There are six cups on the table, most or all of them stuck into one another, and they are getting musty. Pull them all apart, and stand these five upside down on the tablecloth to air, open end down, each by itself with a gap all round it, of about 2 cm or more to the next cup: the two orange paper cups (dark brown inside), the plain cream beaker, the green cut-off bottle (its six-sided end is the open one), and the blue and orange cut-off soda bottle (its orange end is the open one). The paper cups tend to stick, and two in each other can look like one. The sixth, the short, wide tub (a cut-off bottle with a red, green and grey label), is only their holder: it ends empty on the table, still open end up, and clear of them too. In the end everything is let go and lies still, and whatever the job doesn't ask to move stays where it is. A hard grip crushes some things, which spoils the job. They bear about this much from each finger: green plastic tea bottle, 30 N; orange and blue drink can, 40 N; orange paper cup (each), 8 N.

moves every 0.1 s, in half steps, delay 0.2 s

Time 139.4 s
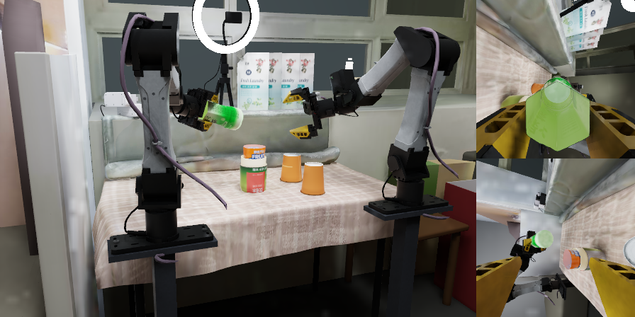C513 R535538553403518515521596518094 L480535538560522577527404507056

R468500485459490516500 L567512503494516462500
R465494488473492509500 L550510501493514471500
R465490488485494506500 L534506498492510483500
R469488495492496503500 L523504494493508491500
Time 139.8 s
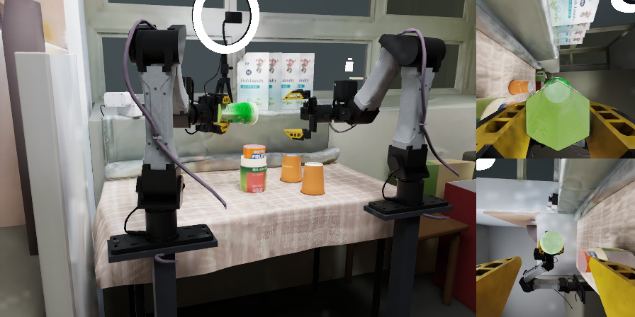C513 R532537552401503511503600503094 L490536541568504573506400500056

R472484499 L519496492498506496500
R474480501 L519496492500506498500
R472476503506498503500 L517496492500506500500
R472472505509498505500 L517496494502506500500
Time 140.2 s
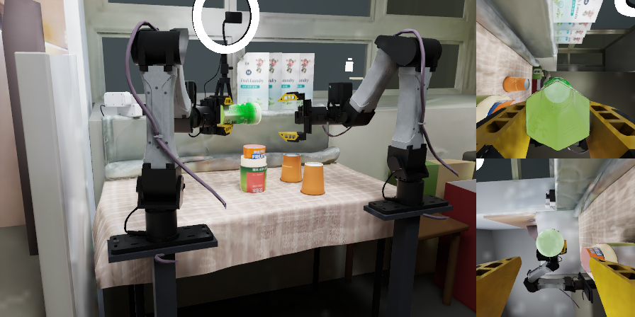C513 R528539550401503509503600495094 L492537541569502573500400503056

R473468507509498505500 L517494494502506500500
R477466506509498505500 L517496494502506500500
R481466506511498505500 L517496492500506500500
R485470506509498505500 L517496492502508500500
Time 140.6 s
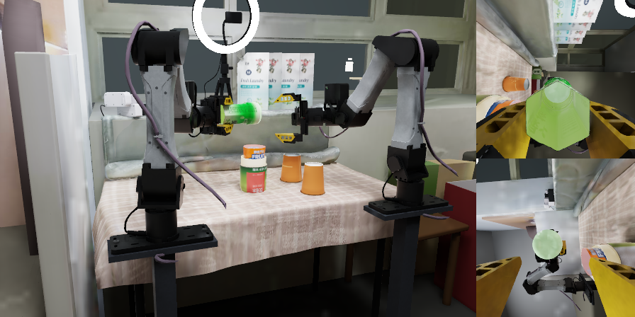C513 R525540550401504510503600494094 L492537541569502573499400503056

R486470505508496503500 L517496492502508502500
R488470505508496503500 L517498492502508502500
R488470505511496505500 L517498492502508502500
R488470503511496505500 L517498492502508502500
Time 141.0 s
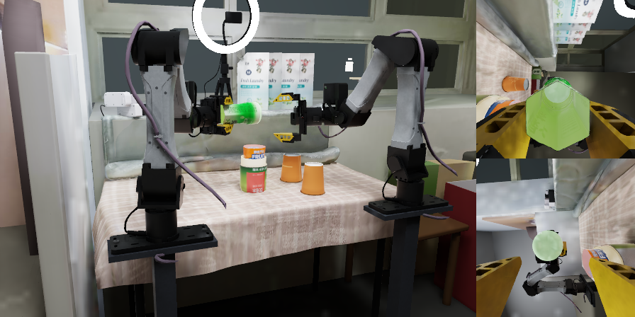C513 R525539550401504510503600494094 L492536541569502573499400503056

R488470503511496505500 L517498492500508502500
R488470503511496505500 L517498492502508502500
R488470503511496505500 L515496494502506502500
R488472503510496503500 L515496494502506502500
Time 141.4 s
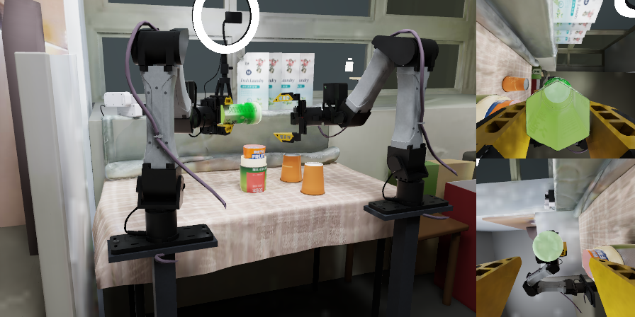C513 R524539550401504511503600494094 L492537541569502573499400503056

R488472503508496503500 L514496495502506502500
R488470503511496505500 L514496495
R488470503511496505500 L514496495
R488470503511496505500 L514496495
R488472503510496503500 L514496495
R488472501510494503500 L514496495
R488470501511494505500 L510496495
R488470501511494505500 L506496497
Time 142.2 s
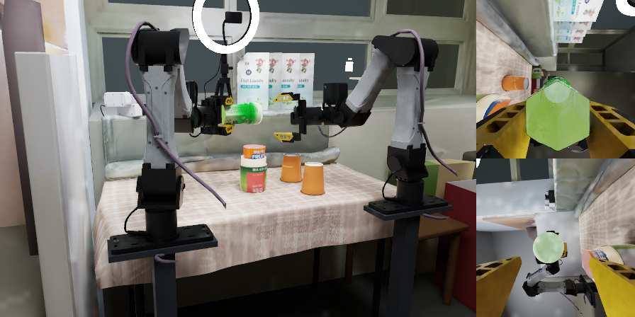C513 R524539550401504511503600494094 L493537541569502572499400503056

R488470501511494505500 L504496498
R488470501511494505500 L504496498
R488470501511494505500 L504496498
R488470501511494505500 L504496498
R488470501511494505500 L504494498
R492476499508496503500 L504494500
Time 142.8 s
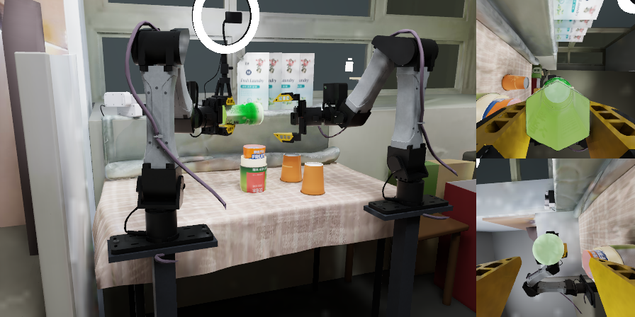C513 R524539550401503511503600494094 L493537541570502571500400503056

R492480499506496501500 L502494500
R492480499506496501500 L502494500
R494480499508496503500 L500494500
R494478499508496503500 L500494502
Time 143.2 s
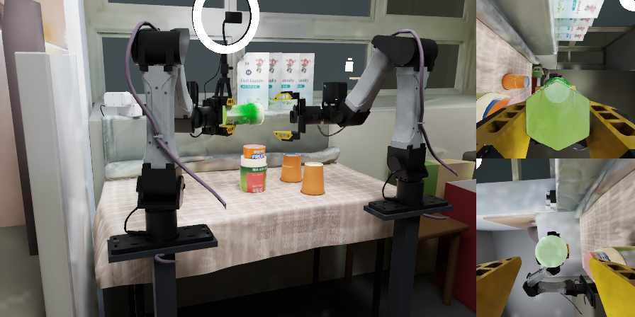C513 R524538551401503511502600495094 L494537540571502571500400503056

R494478499508496503500 L500494502
R494478499508496503500 L500494502
R494478499508496503500 L500494502
R494478499508496503500 L500494502
R494478499508496503500 L500494502
R494478499508496503500 L500494502
R494482499506496501500 L500494502
R496488496506496501500 L500494502
